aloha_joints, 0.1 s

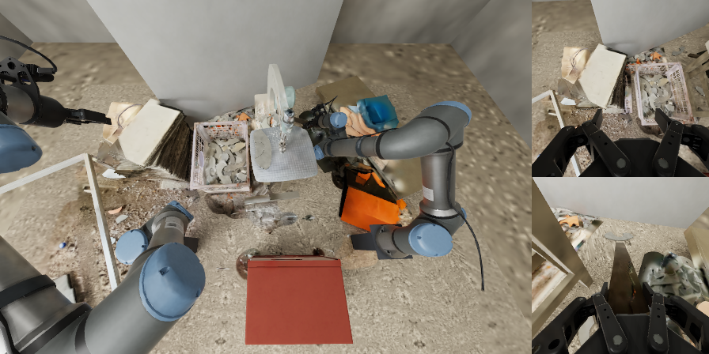R joints -55 -139 -96 5 82 0, 750 -235 293, 61 25 -75, 48 -87 10, 61. L joints -44 -53 -110 -84 70 40, 374 614 733, 51 3 -86, 1 -100 -2, 87. Camera -4 80 1154, 39 -2 -92, -2 -100 1
[-0.774, -0.918, -1.921, -1.457, 1.220, 0.704, 1.00, -0.964, -2.420, -1.667, 0.086, 1.426, 0.001, 0.70]

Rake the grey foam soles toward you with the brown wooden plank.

[-0.774, -0.918, -1.921, -1.457, 1.220, 0.704, 1.00, -0.970, -2.441, -1.633, 0.080, 1.434, -0.011, 0.24]
